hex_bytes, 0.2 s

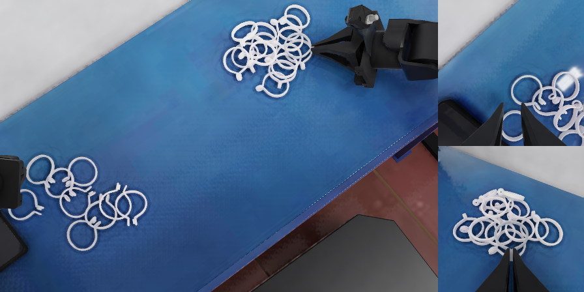R 160 856 391, -86 46 23, 26 1 97, 3. L -303 840 185, 13 93 33, 99 -9 -12, 20. Base. Camera 885, 0 97 26, 100 0 0

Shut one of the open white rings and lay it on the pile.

80280C809800800800FFF7FE7F7837800800800CA4800800800
